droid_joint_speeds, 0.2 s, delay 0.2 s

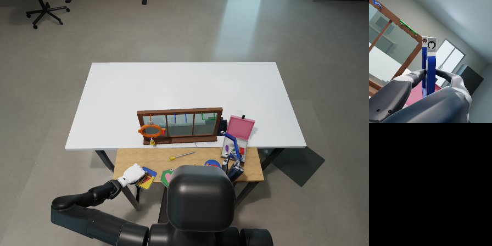R joints -3 9 13 -13 -46 10 -57, 397 -186 218, 94 10 32, -12 -79 60, 13, tips 1 94 166, 1 131 180, -12 97 120, -32 101 120, -51 103 118. L joints -36 76 -81 -15 32 7 26, 342 268 7, 21 -20 -96, 69 -67 28, 0, tips -13 117 153, -13 147 158, 5 116 106, 20 117 104, 41 119 104. Camera -81 41 1200, 56 1 -83, 3 -100 1

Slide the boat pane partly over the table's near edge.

[0.00, 0.00, 0.00, 0.00, 0.00, 0.00, 0.00, 1.00, 0.000, 0.000, 0.000, 0.000, 0.000, 0.000, 0.000, 0.000, 0.000, 0.000, 0.000, 0.000, 0.000, 0.000, 0.000, 0.04, 0.25, 0.12, -0.31, -0.63, 0.11, 0.02, 0.76, -0.001, -0.010, 0.005, -0.002, 0.025, 0.009, 0.000, 0.000, 0.000, 0.000, 0.000, 0.000, 0.000, 0.000, 0.000]
